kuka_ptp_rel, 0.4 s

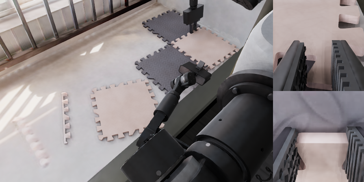R joints -33 62 66 -31 33 100 -9, 606 -562 21, -25 2 -97, -7 -100 0, 25. L joints -104 -115 163 -56 -57 16 53, 356 -331 24, 7 -96 -27, -100 -7 0, 14. Camera -9 509 832, 47 -44 -77, -68 -73 0

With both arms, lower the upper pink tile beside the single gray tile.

R: PTP_REL {A1 -0.13, A2 -0.10, A3 0.17, A4 -0.25, A5 0.06, A6 0.04, A7 0.36}
R: GRIP(41.5)
L: PTP_REL {A1 -0.15, A2 0.04, A3 0.08, A4 0.05, A5 -0.41, A6 -0.03, A7 0.29}
L: GRIP(28.3)
